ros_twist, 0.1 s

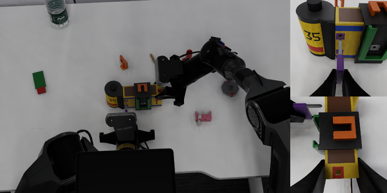R 359 -50 71, 0 61 -79, 100 0 0, 36. L 289 44 35, 86 1 -50, 1 -100 0, 6. Camera -193 17 1144, 45 -2 -89, -5 -100 0

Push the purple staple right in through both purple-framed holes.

right_twist: {linear: {x: 0.000, y: 0.000, z: 0.000}, angular: {x: 0.00, y: 0.00, z: 0.00}}
right_gripper: {position: 0.023}
left_twist: {linear: {x: 0.021, y: -0.003, z: -0.001}, angular: {x: -0.03, y: -0.01, z: 0.04}}
left_gripper: {position: 0.000}
